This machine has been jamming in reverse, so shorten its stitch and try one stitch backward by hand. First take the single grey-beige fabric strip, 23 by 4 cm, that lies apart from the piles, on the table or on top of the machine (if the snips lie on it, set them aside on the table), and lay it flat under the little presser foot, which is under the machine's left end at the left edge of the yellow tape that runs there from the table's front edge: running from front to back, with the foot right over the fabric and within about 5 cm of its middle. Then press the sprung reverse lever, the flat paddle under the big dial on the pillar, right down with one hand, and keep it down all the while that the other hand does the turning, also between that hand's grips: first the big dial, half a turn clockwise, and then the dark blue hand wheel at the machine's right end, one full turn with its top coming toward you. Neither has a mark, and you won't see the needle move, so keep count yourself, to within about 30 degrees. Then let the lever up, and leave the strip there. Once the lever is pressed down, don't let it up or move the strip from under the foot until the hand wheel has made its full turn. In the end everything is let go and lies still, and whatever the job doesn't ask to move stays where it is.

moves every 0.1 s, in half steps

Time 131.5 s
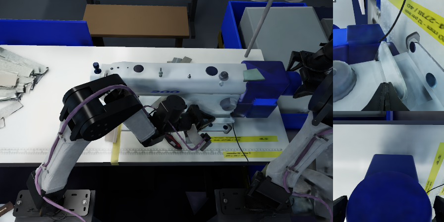C558 R604651368479598505500505400089 L546675350591530528472595491000

R489506485472500500500 L496512498
R491504491478500501500 L496512496
R492504493484498501500 L496512496
R494504500488498501500 L496514496
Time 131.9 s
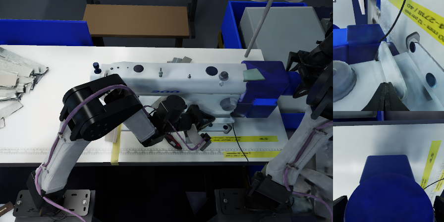C558 R604652368479598497500497400089 L546675350591530528472595491000

R492506497490498501500 L494512498
R490504495492498501500 L494512498
R490500495494498500492 L494512498
R492500497494498500492 L496512496
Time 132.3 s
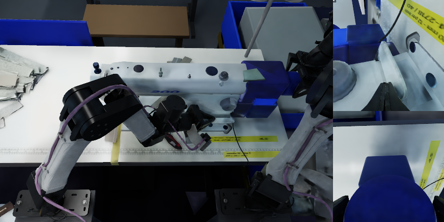C558 R604652368479598495500495400084 L546675350591530528472595491000

R492500497494498500484 L496512496
R492500497494498500486 L496512496
R492500497496498502491 L494514498
R492500497496498502492 L494512498
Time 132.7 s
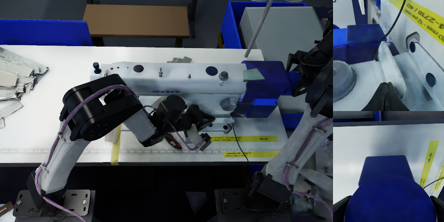C558 R604652368479598494500494400077 L546675350591530528472595491000

R492500497496498502492 L496512496
R492500497 L496514496
R494500498 L496514496
R494500498 L494514498
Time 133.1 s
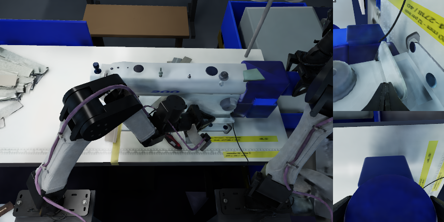C558 R604652368480598493500492400077 L546675350591530528472595491000

R494500498 L494514498
R494500498 L496514498
R494500498 L496512496
R494500498 L496512496
R496500496 L496514496
R496500496 L494514498
R496500496 L494512498
R496500496 L496512496
R496500496 L496512496
R496500496 L496512496
R498502506510498501490 L494514498
R499502516518498499490 L494514498
R501500520532496500490 L494514498
R501500522546496501490 L496512496
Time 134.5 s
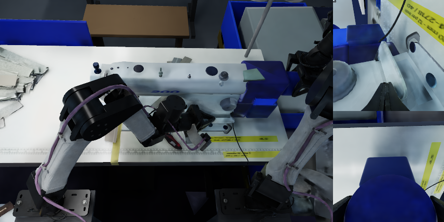C558 R604652368481598499500499400077 L546675350591530528472595491000

R501498522554496502490 L496512496
R501496522558496502490 L496512496
R501494522558496504490 L494514498
R501492522558496504490 L494512498
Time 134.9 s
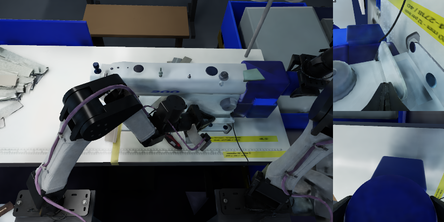C558 R604652369481596520500520402077 L546675350591530528472595491000

R499490520558494502490 L496512496
R499488520558494502490 L496512496
R499488520558494502490 L496514496
R499486518560494502490 L494512498
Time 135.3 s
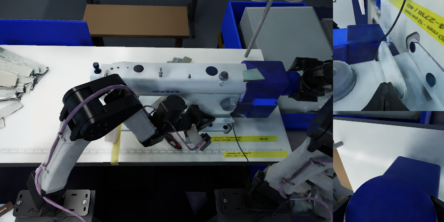C558 R604652370481587546499547412077 L546675350591530528472595491000

R499484518560494500490 L494512498
R499482516560494500490 L496514498
R499480516560494500490 L496512496
R499478516560494498490 L496512496
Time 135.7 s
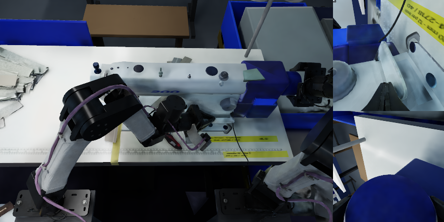C558 R604651370481572567499568427077 L546675350591530528472595491000

R501476514562494498490 L496514496
R501474514562494498490 L494514498
R501470512562494496490 L494512498
R501468512563494494490 L494514498
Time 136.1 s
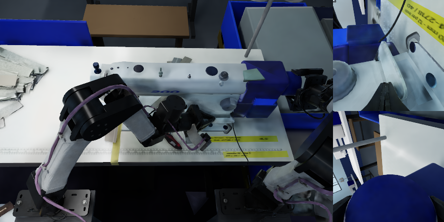C558 R604651371481555581499583444077 L546675350591530528472595491000

R501464510565496494490 L496512496
R501462508565496492490 L496514496
R500458504565496492490 L496514496
R498454502567494490490 L494512498
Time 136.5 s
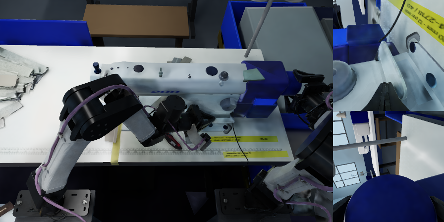C558 R604650371481530594499595470077 L546675350591530528472595491000

R496462500561494492490 L494512498
R494470496555496494490 L496512496
R494486496540498497490 L496514496
R494498496526500500490 L496512496
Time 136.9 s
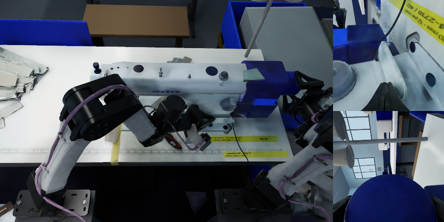C558 R604649371480508598499600491077 L546675350591530528472595491000

R494498496514500499514 L494512498
R496500496508502499513 L494512498
R496498494504502500510 L496512498
R498492494506502496500 L496514496
